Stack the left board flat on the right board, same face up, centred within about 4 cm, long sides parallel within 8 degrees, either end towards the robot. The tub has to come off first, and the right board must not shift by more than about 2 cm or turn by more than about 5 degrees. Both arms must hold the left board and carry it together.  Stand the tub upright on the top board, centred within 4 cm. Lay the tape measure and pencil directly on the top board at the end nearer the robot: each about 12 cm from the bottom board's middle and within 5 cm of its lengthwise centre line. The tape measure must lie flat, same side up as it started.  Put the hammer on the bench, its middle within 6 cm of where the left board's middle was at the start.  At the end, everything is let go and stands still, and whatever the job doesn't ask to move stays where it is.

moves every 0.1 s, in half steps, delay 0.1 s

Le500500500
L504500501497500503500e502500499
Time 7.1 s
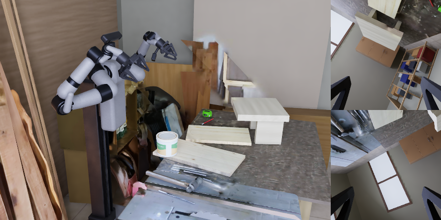C520 R471602633576560475556460573089e376634625 L514603749574561472500543590089e445635815

L511500500491500505500e504502501
L517502500486498507500e506506498
L522498503480496509500e508508497
L527498505476496511500e509510497
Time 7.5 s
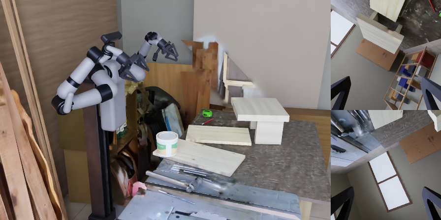C520 R471602633576560475556460573089e376634625 L516604749571562468497548588090e446635815

L533500503473496514500e511512496
L537500503469494515500e513514495
L543500506466492517500e515516495
L544502505462492518500e514518493
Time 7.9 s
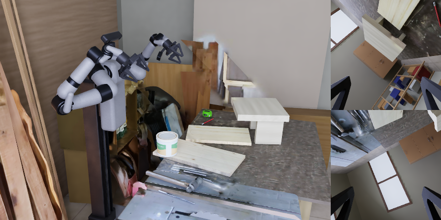C520 R471602633576560475556460573089e376634625 L523606748565564459488563577090e448638815

L548504504461492521500e516518492
L554508502459492521500e520520491
L557510498457492522500e524522489
L557516494456492525500e525524487
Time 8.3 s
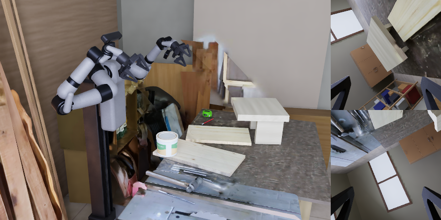C520 R471602633576560475556460573089e376634625 L533609748557561445472578557090e452642813

L558518490456490527500e526522484
L560524483457490528500e528522483
L559528476460492530500e531522480
L557534469460492531500e532522478
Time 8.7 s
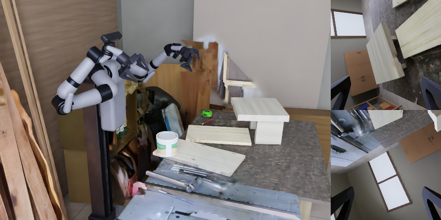C520 R471602633576560475556460573089e376634625 L544615744549553431452583530090e456647810

L553536459462492531500e533522475
L547540447465494532500e535522472
L541546436468494535500e536520470
L535546428471496536500e537518467
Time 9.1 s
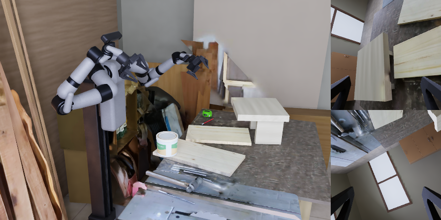C520 R471602633576560475556460573089e376634625 L554625734540546420432573508090e463651805

L525548416474498535500e536516465
L514548410478500533500e536512465
L502550401484500533500e536510464
L492550396489502534500e535508462
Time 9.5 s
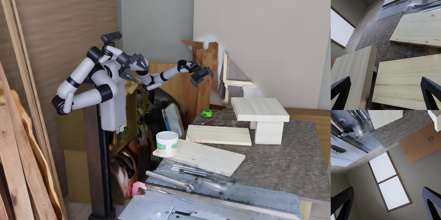C520 R471602633576560475556460573089e376634625 L557636718530541414417555498090e469654799

L477548391493504532500e534506460
L467544393496506529500e532504461
L457544394499508528500e532502461
L449544400503508525500e531498461
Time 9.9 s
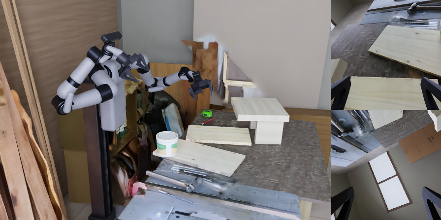C520 R471602633576560475556460573089e376634625 L550649693514543411405531499090e476656790

L440542405508508523500e529496462
L434540411509510520500e527496463
L430536419510510516500e525494463
L428536430513510512500e522494467
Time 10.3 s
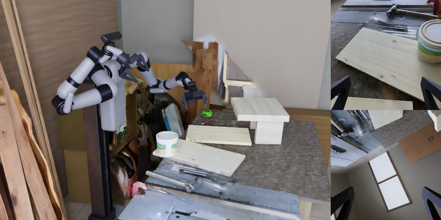C520 R471602633576560475556460573089e376634625 L536658674500548413401514508090e481656783

L427534439515510512500e520492467
L432530448514510510500e519490470
L436528459515510505500e516490475
L442528468514508503500e513492478
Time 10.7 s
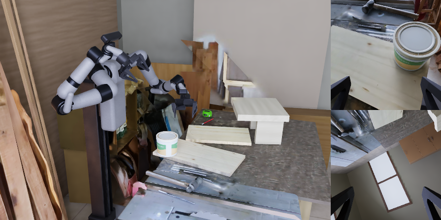C520 R471602633576560475556460573089e376634625 L520666662489556418402505517090e484655777

L449524476511506502500e510492481
L457520482510506503500e509494484
L468516488509504501500e508494486
L478512491508504499500e507494489
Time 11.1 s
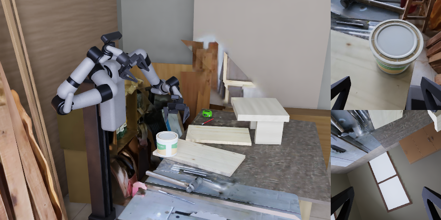C520 R471602633576560475556460573089e376634625 L509670657483562423403500522090e486654773

L490508495e504496494
L499504498e503498497
L503506501
L503506501
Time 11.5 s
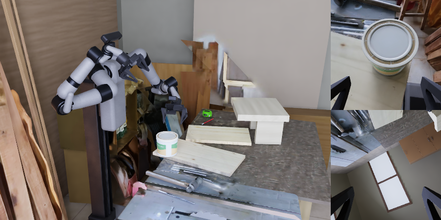C520 R471602633576560475556460573089e376634625 L506671656482564425403501524090e487653772

L503504501
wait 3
R501502497503500501500e500500500
R506506494511502500500e502502499
R514512486524504502500e505504496
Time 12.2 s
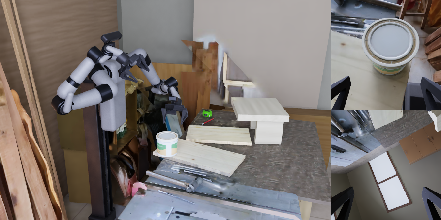C520 R472602632576560475556459572089e376634625 L507672656482564425403501524090e487653772

R522520477537506503500e506504494
R525524470546508504500e508506493
R530532466556512507500e508508493
R533542462563514509500e510510492
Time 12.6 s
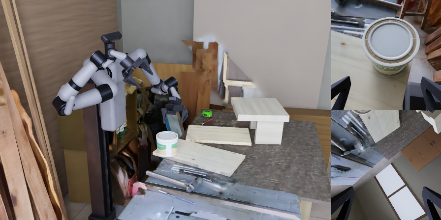C520 R476608627572569489562445557089e377635624 L507672656482564425403501524090e487653772

R536552459565518510500e511512494
R536564459569520513500e511516494
R534574460573522518500e512516493
R533586462571524521500e512516493
